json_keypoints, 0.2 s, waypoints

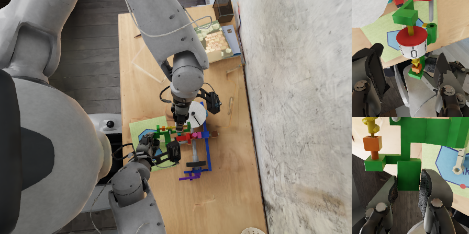R 231 57 165, 24 65 -72, 2 -74 -67, 26. L 335 97 222, -11 -36 -93, -10 -92 37, 54. Camera 310 -26 949, 2 19 -98, 99 -10 0
{"right": {"points": [202.4, -21.0, 251.6, 230.8, 74.2, 180.5, 231.6, 40.2, 150.0]}, "left": {"points": [348.0, 141.2, 333.4, 331.4, 63.2, 236.3, 339.0, 131.8, 208.5]}}

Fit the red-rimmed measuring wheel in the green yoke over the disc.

{"right": {"points": [202.5, -34.8, 244.0, 231.8, 60.0, 175.9, 232.3, 46.9, 160.8]}, "left": {"points": [336.3, 185.4, 311.7, 340.2, 103.0, 219.5, 372.1, 149.6, 198.8]}}
